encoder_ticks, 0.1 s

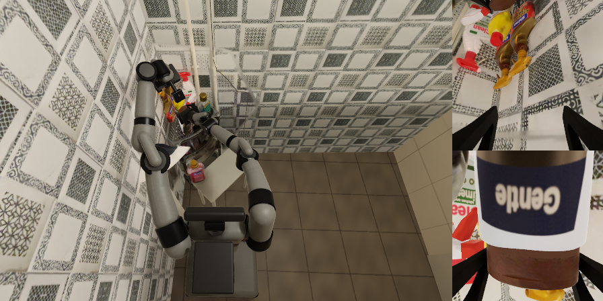R joints -68 -10 -69 -44 -108 -6 0, 633 210 208, 67 66 -34, -70 72 1, 70. L joints -115 19 -75 -23 -7 -54 -83, 552 230 490, 40 31 -86, -63 78 -2, 59. Camera -158 -35 1229, 47 0 -88, 0 -100 0
1269,1931,1269,1551,819,1984,2046,70,744,2269,1191,1783,1963,1433,1101,59

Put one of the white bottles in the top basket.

1272,1929,1266,1554,817,1980,2045,29,743,2272,1186,1778,1970,1433,1105,60
